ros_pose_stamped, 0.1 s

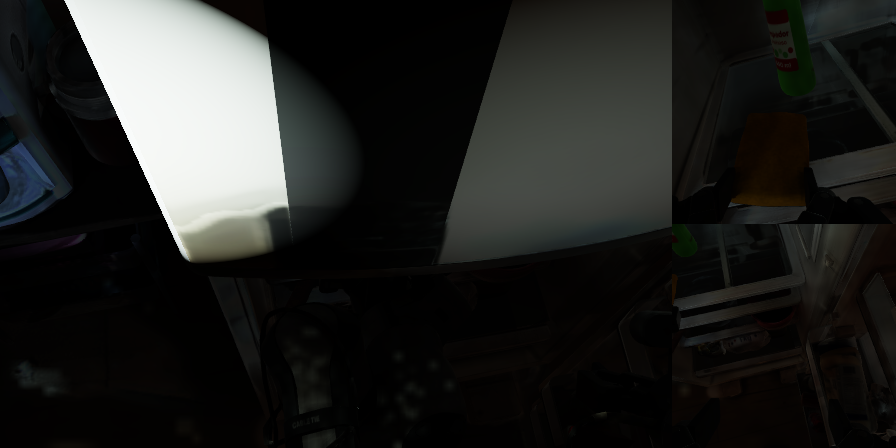R 243 -309 256, 48 0 -88, 0 -100 0, 89. L 443 -23 67, 80 22 -56, 12 -97 -22, 61. Camera 35 -14 1091, 39 2 -92, 6 -100 0
right_pose: {position: {x: 0.2433, y: -0.3086, z: 0.2563}, orientation: {x: -0.969, y: 0.000, z: -0.248, w: 0.001}}
right_gripper: {position: 0.0891}
left_pose: {position: {x: 0.4432, y: -0.0228, z: 0.0668}, orientation: {x: -0.882, y: -0.003, z: -0.454, w: 0.126}}
left_gripper: {position: 0.0608}

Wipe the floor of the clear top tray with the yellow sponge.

left_pose: {position: {x: 0.4443, y: -0.0232, z: 0.0680}, orientation: {x: -0.880, y: -0.007, z: -0.458, w: 0.130}}
left_gripper: {position: 0.0213}
